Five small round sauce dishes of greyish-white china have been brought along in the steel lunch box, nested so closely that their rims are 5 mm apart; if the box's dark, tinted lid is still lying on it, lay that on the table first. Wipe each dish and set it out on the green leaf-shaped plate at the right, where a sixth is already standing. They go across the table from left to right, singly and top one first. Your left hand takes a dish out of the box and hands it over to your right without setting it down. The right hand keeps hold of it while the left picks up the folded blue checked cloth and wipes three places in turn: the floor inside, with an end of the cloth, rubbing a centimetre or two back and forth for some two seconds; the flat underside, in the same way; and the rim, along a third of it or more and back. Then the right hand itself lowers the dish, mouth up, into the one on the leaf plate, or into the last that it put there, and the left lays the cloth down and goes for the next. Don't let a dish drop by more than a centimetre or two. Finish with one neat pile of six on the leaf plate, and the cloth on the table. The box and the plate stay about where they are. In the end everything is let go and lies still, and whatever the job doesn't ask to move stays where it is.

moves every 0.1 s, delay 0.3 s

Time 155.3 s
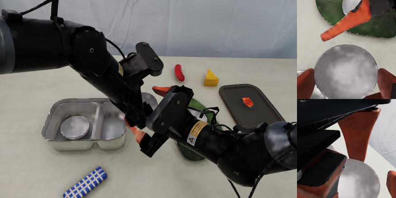C545 R495583329430522568557461572096 L495584329537588531544512411077

hold
R500500500501500501483
R500500500501500501483
R500499500501500501491
R500498500
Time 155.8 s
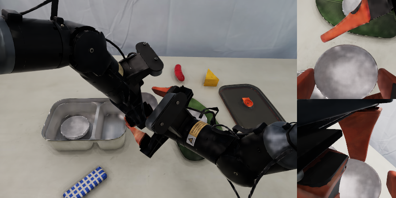C545 R495583329430523568557461572093 L495584329537588531544512411077

hold
hold
R500500500500500500486
R501500500500500500486
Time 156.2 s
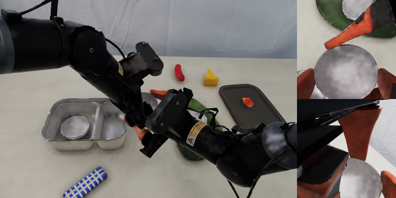C545 R495583329430522568558461572080 L495584329537588531544512411077

R501501500500500500488
R501501500500500500489
R501501500500500500489
hold
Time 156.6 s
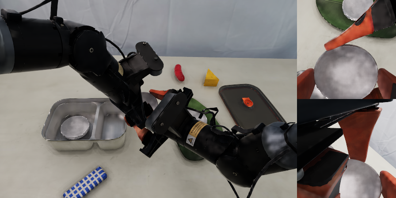C545 R494583329430521568558461572078 L495584329537588531544512411077

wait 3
L500500500500499500514
L500500500500500500510
L500500500500500500506
hold
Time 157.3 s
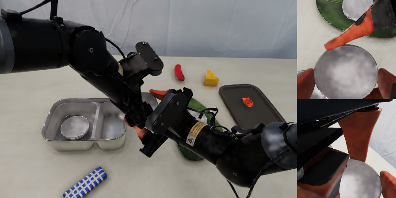C545 R494583329430521568558461572078 L495584329537588531544512411079

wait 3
L499500500
L497496500
L495493500
L488489502
L482486504
L472490499497498502500
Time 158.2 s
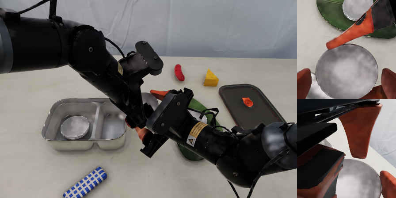C545 R495584329430522568558461572078 L495583329538587531544513411087

L466495493496497502500
R499499500501499499490 L461507477493494503500
R499499500502499498490 L458520464490492505500
R500499501508497493490 L458531450488490506470
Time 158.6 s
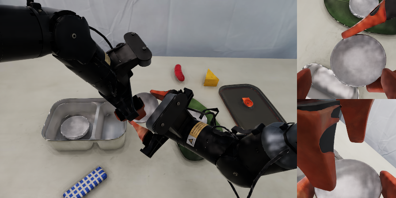C545 R495584329430522568558461572078 L489579330537587532546513412087

R500498502513495488490 L458537443487488507470
R500497504522492481490 L459539441487487507483
R499497505528490476490 L462539441488487507500
R498496506533489473490 L467537449490489506500
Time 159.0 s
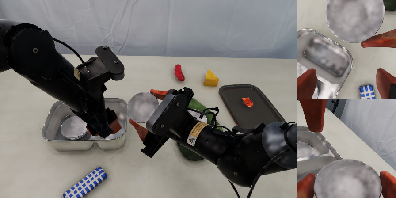C545 R495584330430522568555456571078 L476585319531591527554506416066

R497495507535488471490 L472536456491490505500
R497495507533488473490 L481530472494493503500
R497495506531489475490 L488526483497496502500
R498497505523492481490 L495517493
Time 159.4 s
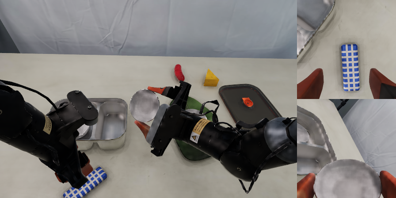C545 R496583331428521567532425558078 L463597300521596518565500424057

R498499504517494486490 L499510497
R498499503509496492490 L500505499
R498500502504498496490 L499504499
R498500502 L498504498
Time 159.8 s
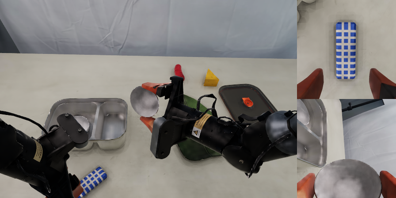C545 R496582333426520565504406534078 L459604294519597516568499427057

R498500502 L498504498
R498499502 L498504498
R498500502 L499503498
R498500501 L499502499
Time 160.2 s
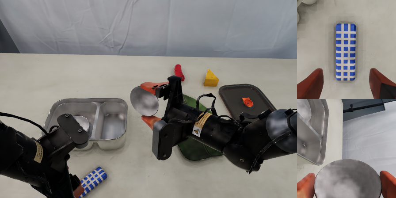C545 R496582333426520564499404528078 L459604294519597516569499427057

hold
hold
hold
hold
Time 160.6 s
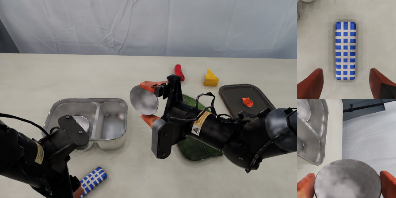C545 R496582333426520564499404528078 L459605294518597516568499427057

L500505500
L499509500
L499518500
L500524501
L501529501
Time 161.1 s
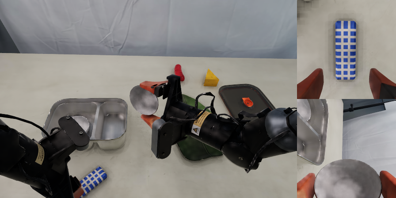C545 R496582334426520564499404528078 L459606294518597515568499427057

L502530501
L502524502
L503518502
L503509502
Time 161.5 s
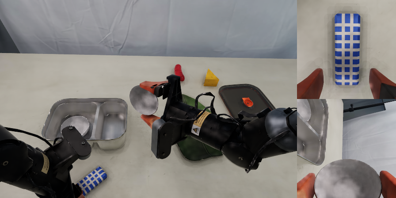C545 R496582333426520564499404528078 L458614293516598515568500427057

L502504502
L502501501500500499463
L501500500500500500463
L500501499500500500477
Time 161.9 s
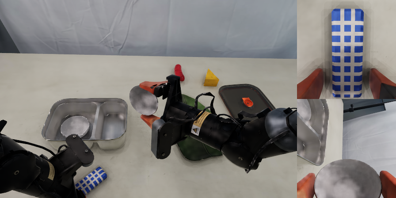C545 R496582333426520564499404528078 L458619294517597515568500427057

L500501499499500500488
L500501499499500500488
L500501499499500500488
hold
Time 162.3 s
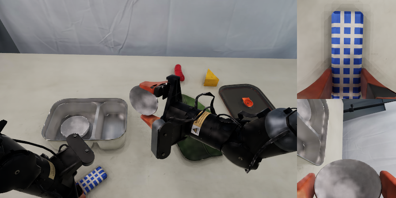C545 R496582333426520564499404528078 L459619294518597516568500427033

hold
hold
L499500499
L499491499
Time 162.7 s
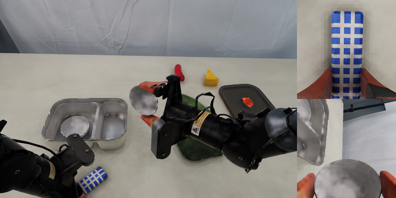C545 R496582333426520564499404528078 L459619294518597516568499427033

L499483499
L500466500
L502451504
L507439509
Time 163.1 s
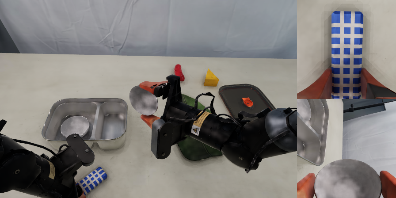C545 R496582333426520564499404528078 L458619293518597515568499427033

L510433512
L518433519
L524435523
L529446527
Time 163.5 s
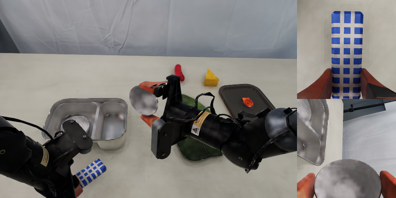C545 R496582333426520564499404528078 L460605294518598513568498426033

L532458528
L530475526
L528485524
L519492518
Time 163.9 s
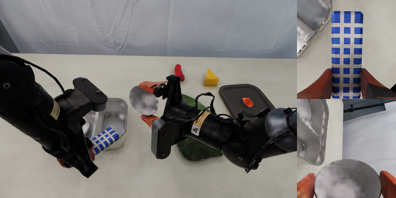C545 R496582333426520564499404528078 L469586302518597514568498427033

L512494513
L505494507
L502493504
L501493503
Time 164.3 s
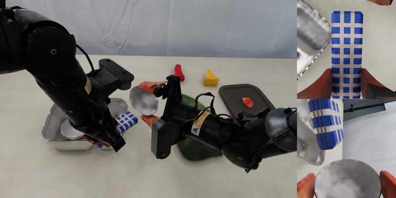C545 R496582333426520564499404528078 L478583309517598513568498427033

L500493503
L500493503
L500493502
L500494502
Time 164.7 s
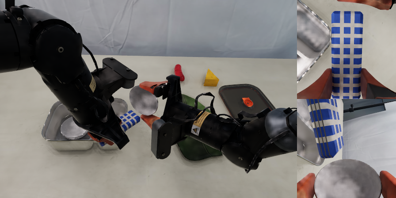C545 R496582333426520564499404528078 L479584310517598513568498427033

L500496501
L500496501
L500497500
L500498500
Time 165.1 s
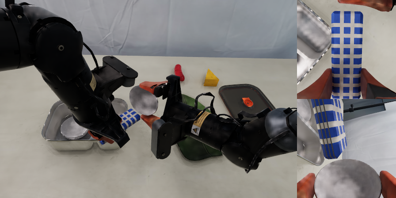C545 R496582333426520564499404528078 L479583310517598514568499427033

hold
hold
hold
hold
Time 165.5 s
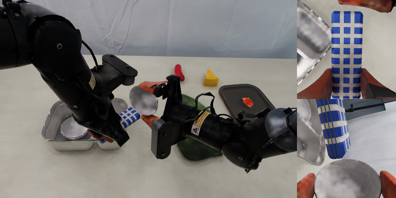C545 R496582333426520564499404528078 L479582310517598514568499427033

L503501505500500501490
L506502510
L511504519499499502490
L515509525498499502490
L514510526498499502490
L511510523498499502490
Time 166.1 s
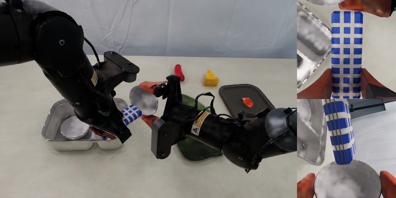C545 R496582333426520564499404528078 L480581312517597515568499427033

L506507516
L503506511
L500502507
L499498505
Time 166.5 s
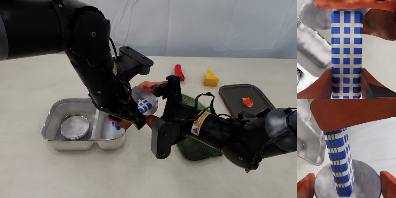C545 R496582333426520564499404528078 L485583319516598514569499428033

L499494505
L499493506
L498500504
L498507502
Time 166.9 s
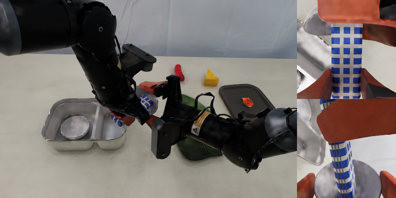C545 R496582333426520564499404528078 L486583321515598514569499428033

L498513501
L499516500
L499517499
L499517499
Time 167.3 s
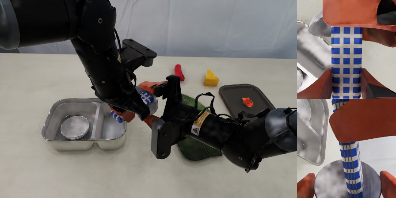C545 R496582333426520564499404528078 L486581321515598514569499428033

L499510501
L500502503
L501497504
L501493505
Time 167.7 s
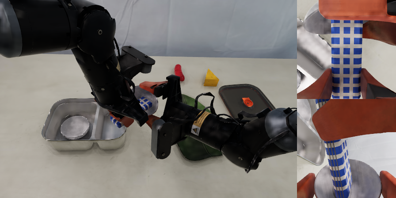C545 R496582333426520564499404528078 L486584321515598513569499428033

L500492505
L500492506
L500500504
L499507502
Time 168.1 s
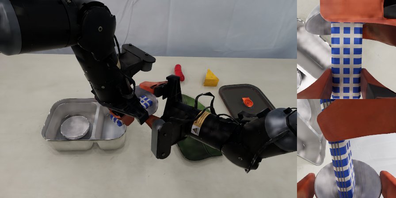C545 R496582333426520564499404528078 L486583321515598513569499428033

L499513501
L499516500
L499517499
L499517499
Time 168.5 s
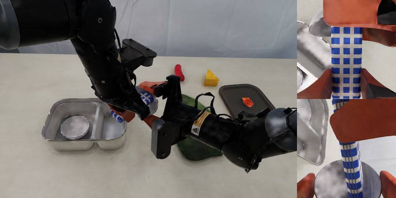C545 R496582333426520564499404528078 L486581321515598513569499428033

L500510501
L500502503
L501497504
L501494505
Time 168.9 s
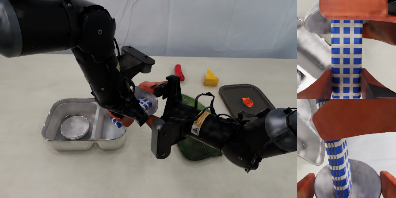C545 R496582333426520564499404528078 L485584321515598513569499428033

L501492505
L500492505
L500496504
L499500504
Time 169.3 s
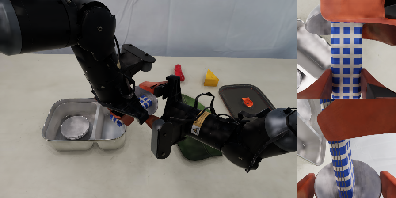C545 R496582333426520564499404528078 L486583321515598513569499428033

L499502503
L499503503
L499503503
L499503503
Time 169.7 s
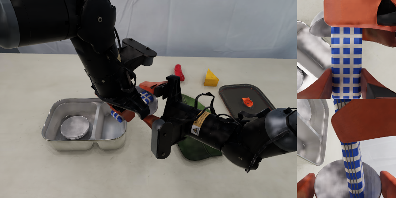C545 R496582333426520564499404528078 L486580322515598514569499428033

L499503503
L499503503
L500502503
L500501502
hold
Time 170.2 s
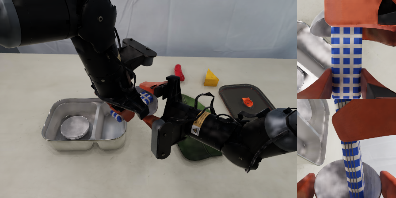C545 R496582333426520564498404529078 L486581322514598513568500427033

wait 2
L497501498
L494503494502499499490
L485507486503499497490
L478508478504500496490
R501500500496501503490 L473508472504501495490
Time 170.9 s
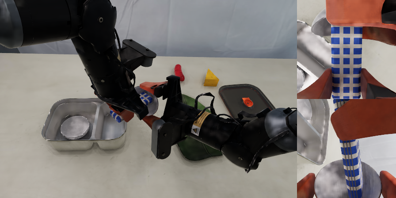C545 R496582334426521564498404529078 L485582322514598513569500427033

R501501500492502506490 L472508469505501495490
R501501500481504515490 L475507471504502495490
R501501500473506522490 L479507474504502495490
R501501500461509532490 L487504482503502497490
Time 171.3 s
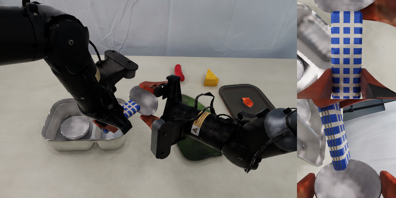C545 R495582333425520564500405530078 L478585317517597517570500429033

R501501501453511538490 L494501487502502498490
R501502501444513545490 L498499492
R501503500438514549490 L499499494
R502503501435514552490 L500500494
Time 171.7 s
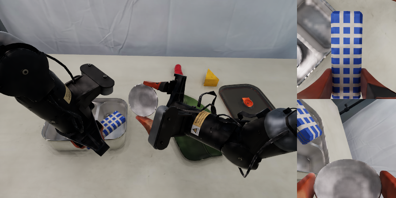C545 R495581333425519563527422556078 L471587310521595521570500429033

R502503501433515554490 L500500494
R503503501435515552490 L500499494
R503503502436515551490 L500499495
R502504501442513545490 L501500497
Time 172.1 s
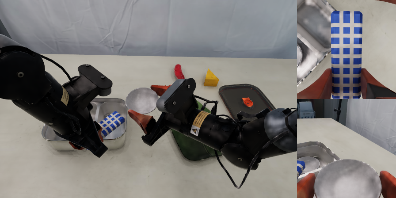C545 R495581333424519562563496578078 L471587310522595522570500429033

R502504501448512541490 L502501499
R503504501459510532490 L507500505
R503504501467508525490 L513499510
R503504501479506515490 L519498516
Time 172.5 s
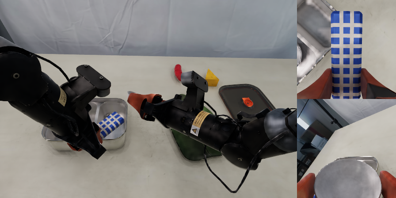C545 R494581333424518562552574542078 L470586309522595522570500428033

R503504501487504508490 L522498519
R503504501494503503490 L520498518
R503504502497502500490 L516499515
R503504501 L511499510
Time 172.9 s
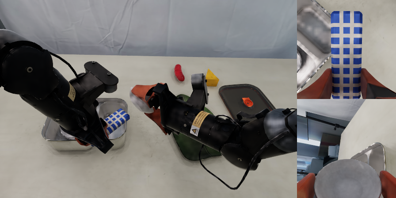C545 R494581333424518562530595510078 L474586312523595522569500427033

R503504501 L507500506
R503504501 L504500503
R503504501 L503500503
R502503500 L503499503
